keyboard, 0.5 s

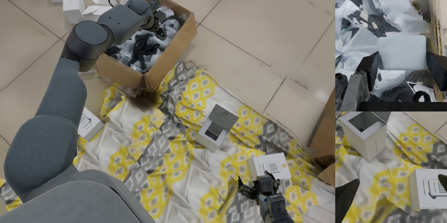R 320 927 100, -2 73 69, 98 -14 17, 101. L -35 981 787, 27 90 35, 79 0 -62, 57. Camera 1181, 0 93 36, 100 0 0

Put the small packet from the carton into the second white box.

L> r5 s2 x6
